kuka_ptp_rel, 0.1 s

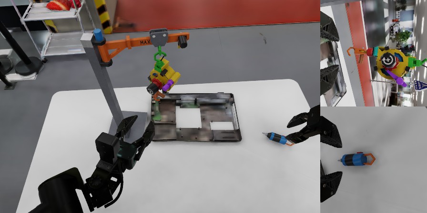R joints -83 -57 106 -57 139 -12 -56, 538 -437 79, 17 32 -93, -89 45 -1, 49. L joints -17 53 -43 -130 52 15 36, 509 85 239, 91 -36 -21, -36 -93 0, 47. Camera 144 -2 845, 56 5 -82, 1 -100 -5

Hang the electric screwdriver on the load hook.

R: PTP_REL {A1 0.29, A2 0.10, A3 -0.02, A4 0.42, A5 0.04, A6 0.47, A7 0.03}
R: GRIP(48.1)
L: GRIP(48.1)
